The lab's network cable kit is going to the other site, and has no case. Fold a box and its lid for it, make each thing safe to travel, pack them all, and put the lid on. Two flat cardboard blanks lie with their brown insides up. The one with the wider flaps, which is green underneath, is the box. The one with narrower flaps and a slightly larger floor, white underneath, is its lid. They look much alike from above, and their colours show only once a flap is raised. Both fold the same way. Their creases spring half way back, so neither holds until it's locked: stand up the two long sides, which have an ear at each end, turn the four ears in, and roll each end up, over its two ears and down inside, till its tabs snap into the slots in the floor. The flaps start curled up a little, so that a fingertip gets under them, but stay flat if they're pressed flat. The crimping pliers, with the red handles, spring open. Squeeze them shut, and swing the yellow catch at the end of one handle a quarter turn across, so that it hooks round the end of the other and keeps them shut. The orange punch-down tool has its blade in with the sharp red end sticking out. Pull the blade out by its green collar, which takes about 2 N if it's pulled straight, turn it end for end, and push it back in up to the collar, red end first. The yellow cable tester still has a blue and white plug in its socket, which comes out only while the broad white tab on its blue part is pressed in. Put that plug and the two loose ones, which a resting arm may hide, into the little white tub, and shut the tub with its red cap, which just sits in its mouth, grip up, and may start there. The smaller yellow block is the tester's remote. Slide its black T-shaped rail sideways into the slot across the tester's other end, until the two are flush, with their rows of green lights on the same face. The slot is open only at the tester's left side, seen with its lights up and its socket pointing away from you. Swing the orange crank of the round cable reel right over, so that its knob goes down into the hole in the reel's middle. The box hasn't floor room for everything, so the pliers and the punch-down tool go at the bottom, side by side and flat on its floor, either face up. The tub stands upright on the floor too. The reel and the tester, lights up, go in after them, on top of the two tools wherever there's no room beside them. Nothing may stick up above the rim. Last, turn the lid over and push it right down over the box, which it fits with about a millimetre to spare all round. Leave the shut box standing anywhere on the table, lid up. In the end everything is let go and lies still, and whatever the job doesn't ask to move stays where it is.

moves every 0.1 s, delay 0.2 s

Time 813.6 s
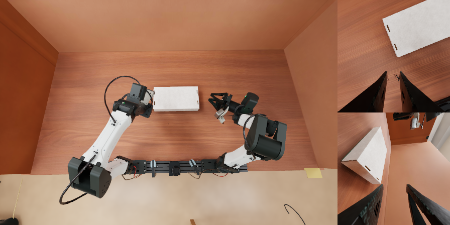C573 R559685327412508546500401517048 L476688313514593533593498463024

R508505492482514506500 L540496528504504500500
R508506495485511505500 L529495522503502500500
R507508494485512506500 L529495522503502499494
R506509493484512506500 L533495524504503499494
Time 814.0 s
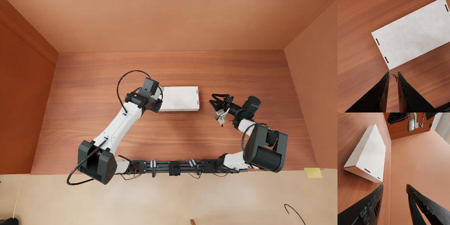C573 R560683325418512555505404528048 L488689321517593532590499457016

R505508491482513506500 L540496527504504499500
R505506494486510505500 L530497520503503499500
R504507494487511504500 L531496521503503500500
R503509492485511505500 L535496523503504500500
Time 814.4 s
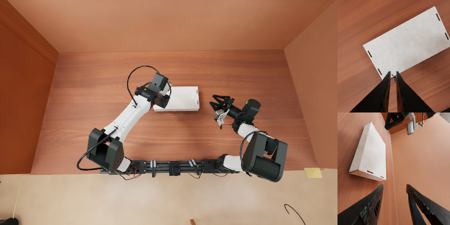C573 R561682323423516562512408538048 L498691327519593532588498453011

R503509491483512506500 L542498525503506500500
R503508491482514506500 L536512519501505501490
R503509490481516506500 L530522516501504501489
R503510492484513505500 L522520512501503501500
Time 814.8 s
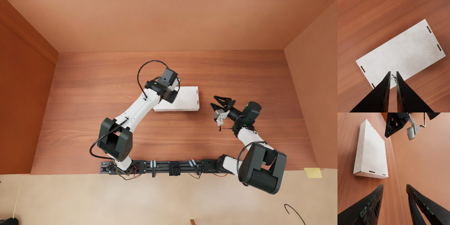C573 R562682322429521567518413546048 L507691334521592532586499449006

R504510493483515505500 L514522507
R505513491480517506500 L508523503501501501500
R506503493481519506500 L504524499
R509496498483520506500 L501529494498500503500
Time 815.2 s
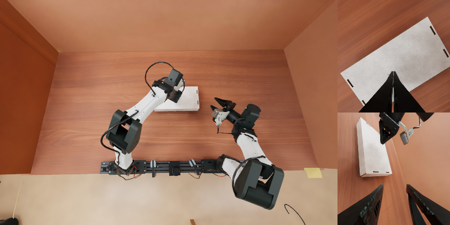C573 R562682319438530572527422556048 L512699337521592532585499447000

R510496498482521506500 L501522495
R510495499482521505500 L502512496
R510497498482522505495 L503507497
R510498498482522505495 L503506497
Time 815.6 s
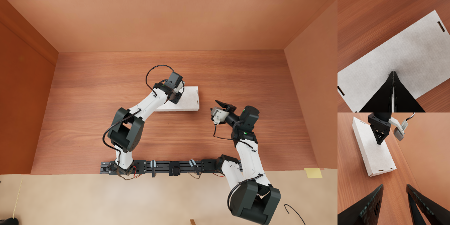C573 R562682315449542575541435564048 L512705337521593532585499447000

R511499497482523506500 L503506497
R511498497483523506500 L503506497
R511498496483523506500 L503506497
R510499496482523506500 L503506497
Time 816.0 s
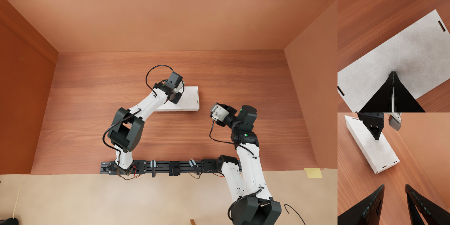C573 R563682312463558573557453567043 L512705337521593532585499447000

R509500498484520505500 L502506497
R508501500487517504500 L501506497
R507504500488515504500 L500506497
R506506500488513504500 L500506497
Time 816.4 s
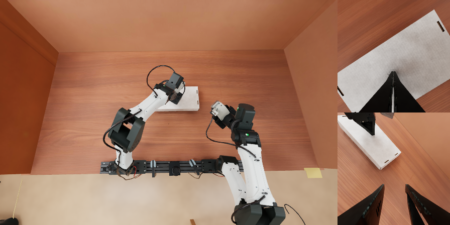C573 R565682309472568568569465563043 L513705337520592533585500447000

R505504498486515504500 L500506497
R505502496484518504500 L500506497
R505500495483520504500 L500506497
R506499495483522505500 L500506497
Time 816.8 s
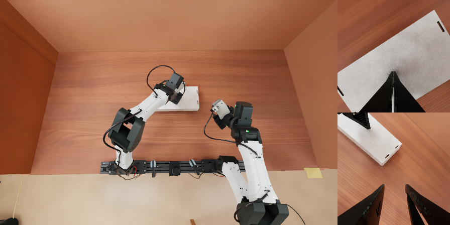C573 R565684306479578558578478558043 L513705337520592533585500447000

R507499495483522505500 L500506497
R506500496484522504500 L500506497
R504500499489517503500 L500505497
R504500499489516503500 L499506498
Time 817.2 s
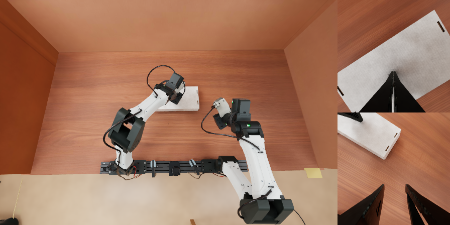C573 R566683303485587547588489547043 L513705337520592533585500447000

R504500497487516503500 L499505498
R503500498488514503500 L499505498
R503500500494511502500 L499505498
R503501500499507502500 L499505498
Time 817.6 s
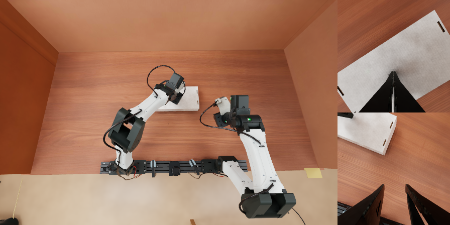C573 R567683300489593536594498535043 L513705337520592533585501448000

R502501501500505501500 L499505498
R502501500500503501500 L499505498
R502503501499503501500 L499505498
R502504501 L499505498
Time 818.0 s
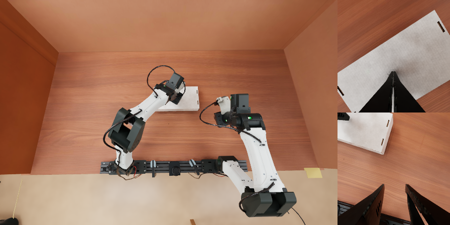C573 R567682300490593535596499529043 L513705337520592533585501448000

R502504501 L499505498
R502504501 L499505498
R502504501 L499505498
R501504500 L499505498
R501504500 L499505498
R501504500 L499505498
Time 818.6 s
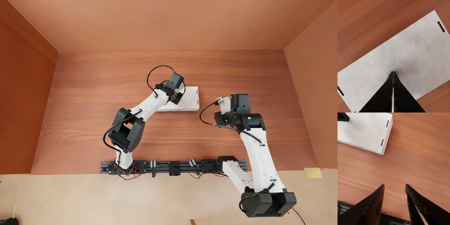C573 R567682300490593535596500528043 L513705337520592533585501448000

R501504500 L499505498
R501504500 L499505498
R501504500 L499505498
R501503500 L499505498
R501503499 L499505498
R501502499 L499505498
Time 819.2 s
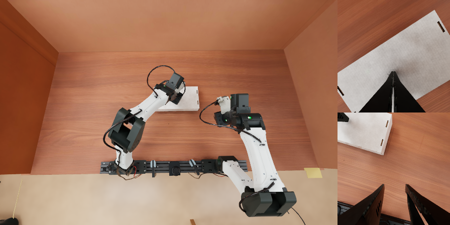C573 R567683300490593535596500528043 L513705337520592533585501448000

R501502499 L499505498
R501502499 L499508498
R501502499 L499511498
R501502499 L499514498
R501502499 L498515497
L497514495497500501500
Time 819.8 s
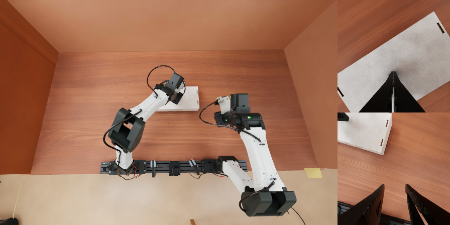C573 R567683300490593535596500528043 L513705338520592534585501448000

L497515494496500502500
L496515494496500502500
L496514494496500502500
L497514494496500502500
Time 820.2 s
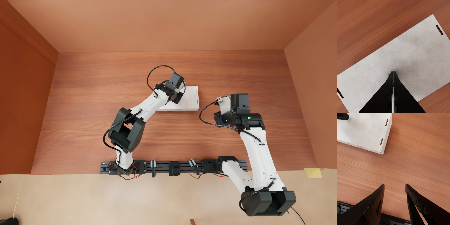C573 R568683300490593534596500528043 L513705338521591535585501448000

L497514494496500502500
L496514494496500502500
L496514494496500502500
L496514494496500502500
L497514494496500502500
L496514494496500502500
L497514494496500502500
L496514494496500502500
L496514494496500502500
L496514494496500502500
L496499495497500501500
L495484496498500501500
L495469498500500500514
L496454501502499498505
L489455499504497497500
L482456498506495496500
L475458493506494496507
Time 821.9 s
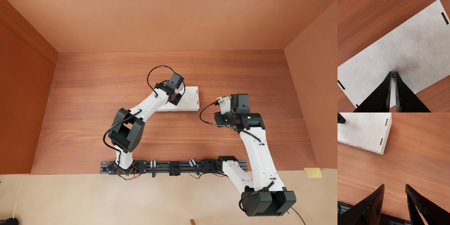C573 R568683300490593534596500528043 L511705334516595528585501448004

L467462490505493497507
L462464489506492497509
L461464487506492496507
L463462488507493496500
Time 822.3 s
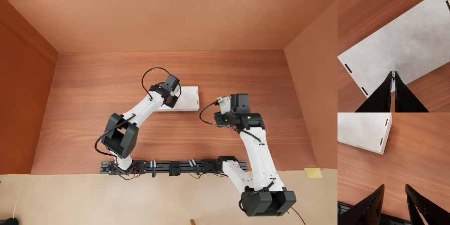C573 R568683300490593535596500528043 L504702328514595527587500451007

L464461488507493496507
L464464485507494496506
L465466485507495496500
L466467484506496496506
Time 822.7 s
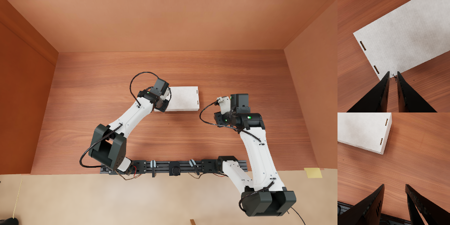C573 R568683300490593535596500528043 L491699321512595527591500458016

L466468483506496496506
L469469484506497496500
L468470484507497496507
L466471483507496497507
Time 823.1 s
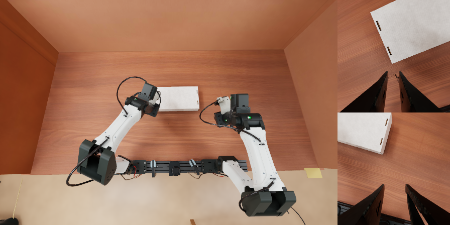C573 R568683300490593535596500528043 L480696313511596527593500464022

L467472483507496497500
L467472483507497498506
L466473483507497498506
L467474483507498498500
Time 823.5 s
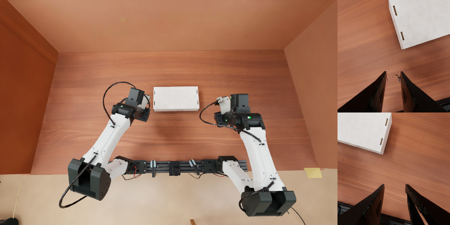C573 R568683300490593535596500528043 L468693306509596528596499471030

L480477491507500498500
L484478493507501499506
L485480492506500499506
L482480491507499499500
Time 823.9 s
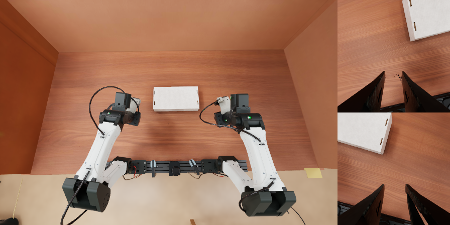C573 R568683300490593535596500528043 L459690301508596528597499476035

L485479493508500499500
L488481494507501499500
L490482496507501499500
L491483496507501499500
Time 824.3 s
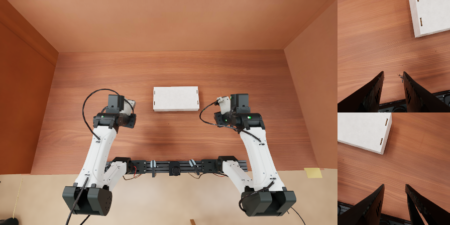C573 R568683300490593535596500528043 L453689297507596528598499479039

L492483496507501499500
L494482497507501499500
L496484501506502500500
L498486504506502501500
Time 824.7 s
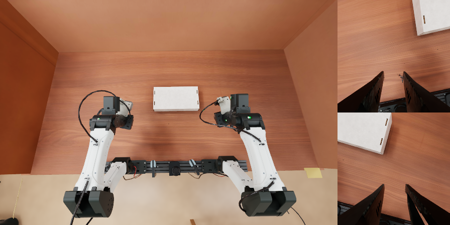C573 R568683300490593535596500528043 L451688296508596528598498480039

L498486504506501501500
L498486504506501501500
L498486504506501501500
L498486504506501501500
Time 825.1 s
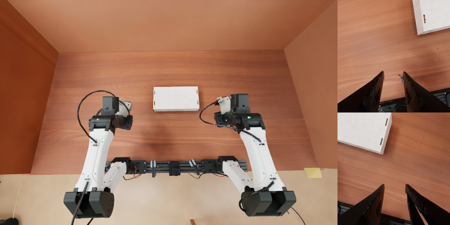C573 R568683300490593535596500528043 L451688295508596528598498479039

L497486504506501501500
L497486504506501501500
L498486504506501501500
L498486504506501501500
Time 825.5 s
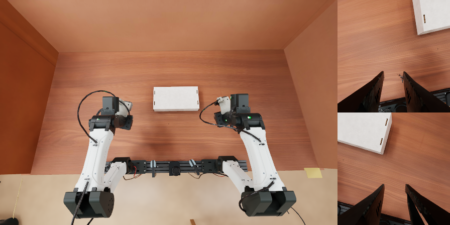C573 R568683300490593535596500528043 L451688295508596528598498479039

L497486504506501501500
L497486504506501501500
L498486504506501501500
L498486504506501501500
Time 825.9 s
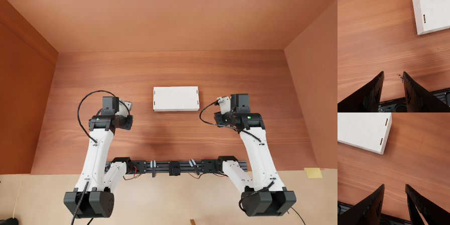C573 R568683300490593535596500528043 L451688295508596528598498479039

L497486504506501501500
L497485504506501501500
L498486504506501501500
L498485504506501501500
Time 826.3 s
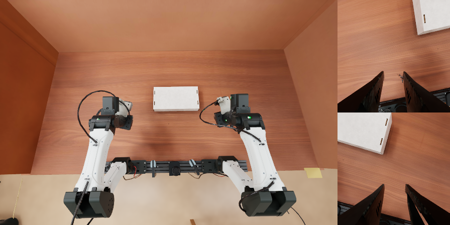C573 R568683300490593535596500528043 L451688295508596528598498479039

L498485504506501501500
L497485504506501501500
L497486504506501501500
L497485504506501501500
L498485504506501501500
L498485504506501501500
L498485504506501501500
done
